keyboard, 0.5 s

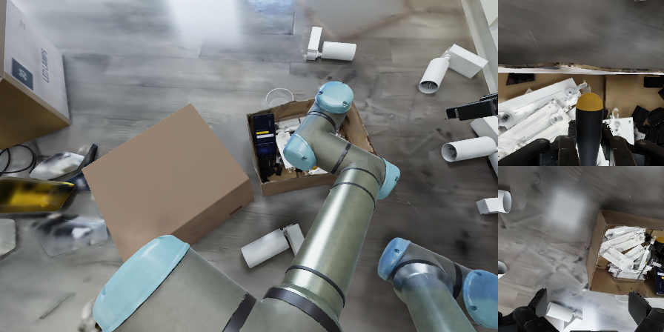R 427 452 309, -17 89 43, -95 -2 -32, 88. L 152 737 336, 0 100 1, -99 0 -16, 28. Camera 862, -7 92 39, 100 8 0

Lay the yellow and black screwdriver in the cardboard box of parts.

L> f29 x28
